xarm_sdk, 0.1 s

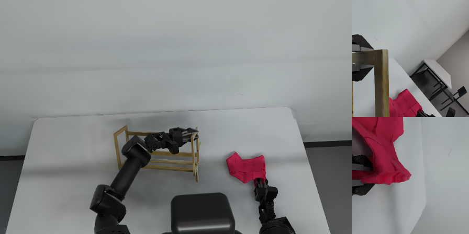R 335 -390 41, 92 -16 -36, -17 -99 0, 13. L 509 -41 264, 24 -95 -21, -71 -2 -70, 20. Camera 33 54 1348, 47 -1 -88, -4 -100 -1
right.set_servo_cartesian([334.9, -390.2, 41.4, -180.0, -69.1, -9.7])
right.set_gripper_position(102)
left.set_servo_cartesian([508.9, -40.9, 263.6, -106.8, -42.7, -154.1])
left.set_gripper_position(156)

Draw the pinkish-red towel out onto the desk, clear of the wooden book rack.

right.set_servo_cartesian([333.6, -397.1, 39.1, -180.0, -69.1, -9.9])
right.set_gripper_position(0)
left.set_servo_cartesian([509.2, -40.7, 263.4, -106.9, -42.7, -154.0])
left.set_gripper_position(0)
